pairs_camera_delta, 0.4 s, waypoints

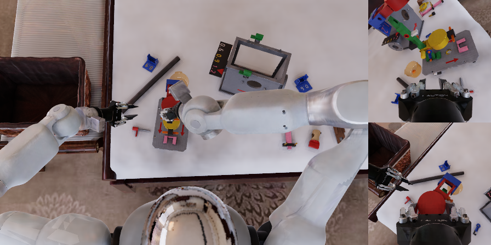R -44 -54 1069, -30 -12 95, 81 -55 19, 64. L -182 -43 1207, 63 -13 76, -12 96 26, 31. Camera 1278, 1 -31 -95

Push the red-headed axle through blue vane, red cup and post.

R: position x=+0 y=+0 z=+0 rotation rx=+0.1 ry=+0.1 rz=+0.0 grip=-41 | L: position x=-55 y=+47 z=+79 rotation rx=-27.4 ry=-4.9 rz=-0.1 grip=+1
